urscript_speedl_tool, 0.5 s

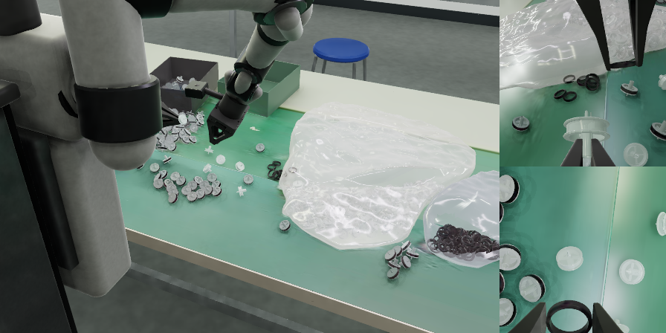R -79 583 1003, -40 89 21, 33 -8 94, 23. L -179 573 1069, 95 12 -29, -31 24 -92, 4. Camera 692, 0 55 83, 100 0 0

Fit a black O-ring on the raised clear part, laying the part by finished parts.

speedl(in_tool([0.097, -0.002, -0.027, -0.10, 0.67, -0.15]), a=5) # right
rq_move(218) # right
speedl(in_tool([0.000, 0.000, 0.000, 0.00, 0.00, 0.00]), a=5) # left
rq_move(255) # left
